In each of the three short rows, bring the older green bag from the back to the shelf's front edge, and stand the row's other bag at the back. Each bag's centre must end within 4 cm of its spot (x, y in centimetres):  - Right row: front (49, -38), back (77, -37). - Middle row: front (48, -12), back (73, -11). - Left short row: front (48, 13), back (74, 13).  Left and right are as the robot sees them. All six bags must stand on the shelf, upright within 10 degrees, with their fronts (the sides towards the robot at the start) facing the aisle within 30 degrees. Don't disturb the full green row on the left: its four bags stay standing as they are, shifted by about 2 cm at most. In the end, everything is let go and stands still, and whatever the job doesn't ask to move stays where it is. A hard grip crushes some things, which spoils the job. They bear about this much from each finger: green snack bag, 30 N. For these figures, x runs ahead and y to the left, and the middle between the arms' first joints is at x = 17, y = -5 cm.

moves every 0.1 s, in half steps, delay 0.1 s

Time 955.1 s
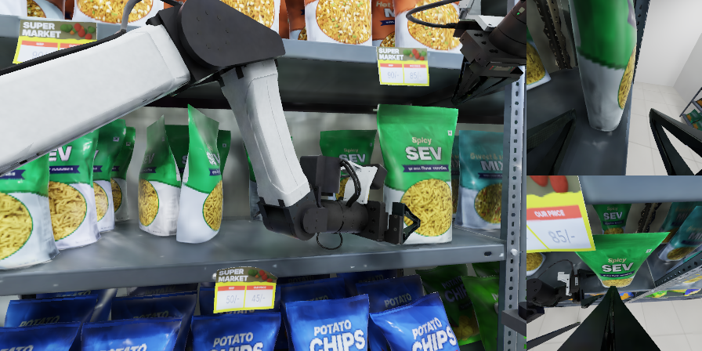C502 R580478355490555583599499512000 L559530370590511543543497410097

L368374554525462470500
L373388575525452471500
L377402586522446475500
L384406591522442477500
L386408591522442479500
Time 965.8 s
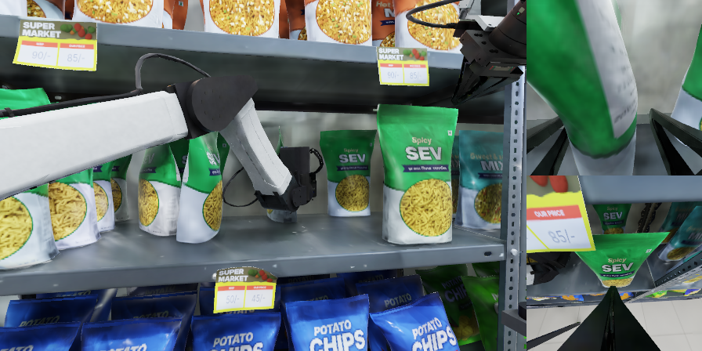C502 R580478355490555583599499512000 L515517432492496600600498508097

L486576510486496510500
L486576510486496510500
L487574508486498510500
L489560504489498508500
L493526503495500503500
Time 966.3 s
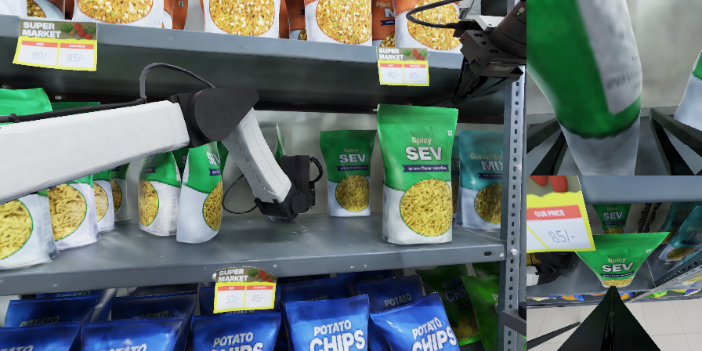C502 R580478355490555583599499512000 L513528433490502599599503510097

L498494502
L500480502
L500480502
L500480500
L500480500
L500480500
L500480500
L500482500
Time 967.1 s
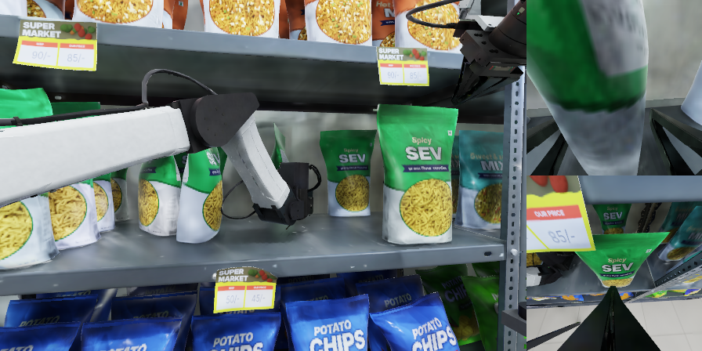C502 R580478355490555583599499512000 L513529433490503599599504510097

L500484500
L500488500
L500490500
L502492500
L502492500
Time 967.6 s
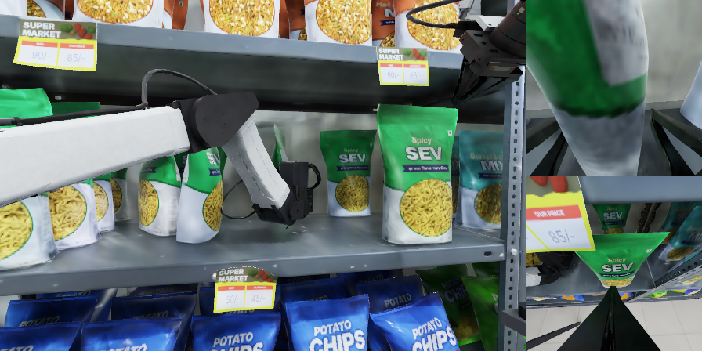C502 R580478355490555583599499512000 L513528434490502599599503510097

L502492500
L502492500
L502494500
L502494500
L502494500
L502494500
L502494500
L502494500
L502494500
L502494500500500500495
L502494500500500500495
L500494500500500500490
L500496500500500500490
L502498498498500500490
L505500497498500500490
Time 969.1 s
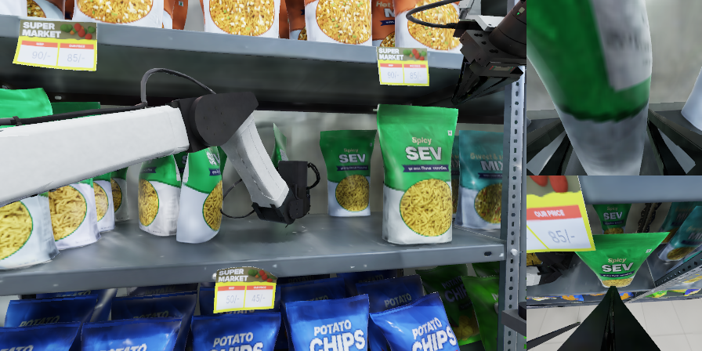C502 R580478355490555583599499512000 L512528434489502599599503511083

L505500497498500500490
L507500497500500500490
L505500497500500500490
L504500499500500500490
L502500498500500500495
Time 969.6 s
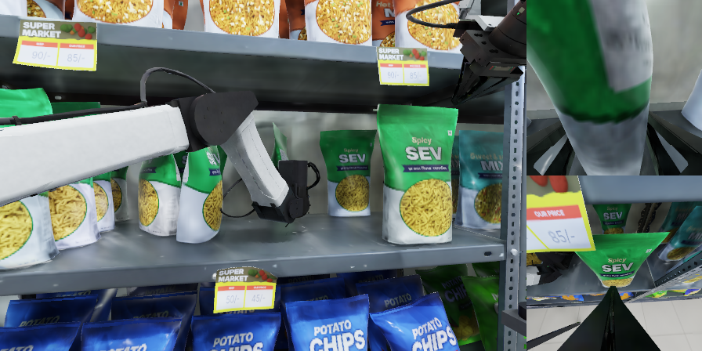C502 R580478355490555583599499512000 L512528434489502599599503511077

L502500498500500500495
L502500500500500500495
L500500500500500500505
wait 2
L508496487
L516494474500502500500
L531490454500506500500
L546488436502506500500
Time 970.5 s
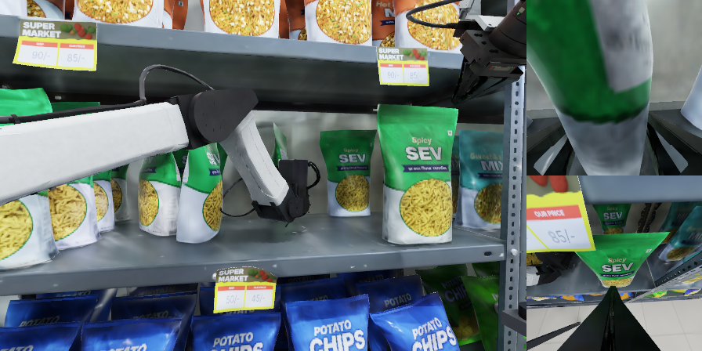C502 R580478355490555583599499512000 L512528433490503599599503510077

L563488419504508499500
L573488406506510499500
L575488398507510497500
L572488400507508497500
L566490405507506495500
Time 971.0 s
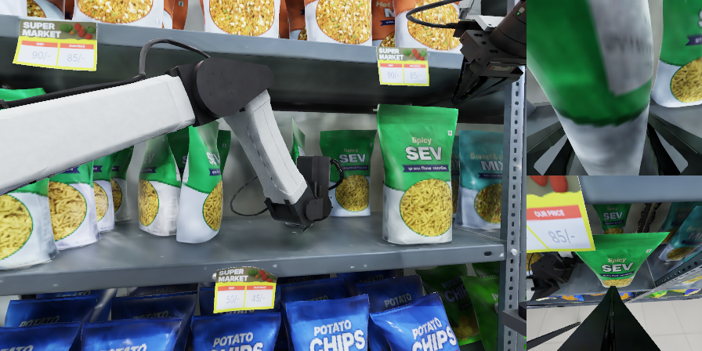C502 R580478355490555583599499512000 L524527417496505600600505504077

L559490410507506495500
L547492420507504495500
L539496429505502495500
L529496446505500495500
L519498456
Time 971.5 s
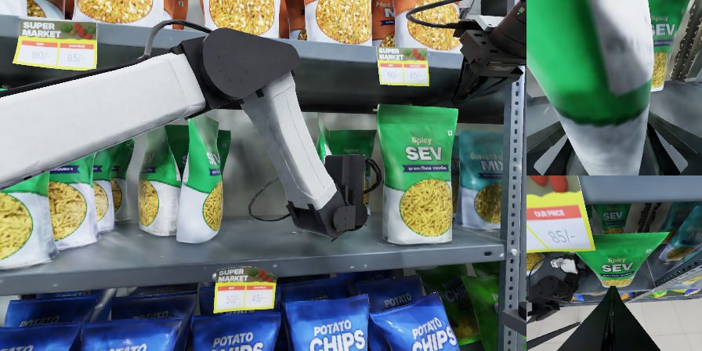C502 R580478355490555583599499512000 L537528401502504600600505498077

L508498473
L501498484
L497498491
L495498493
L495498493
L495498493
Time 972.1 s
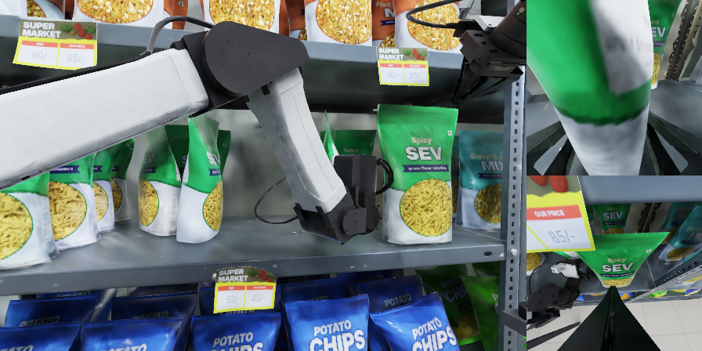C502 R580478355490555583599499512000 L539528397502503600600504498077

L497498495
L498496498
hold
hold
hold
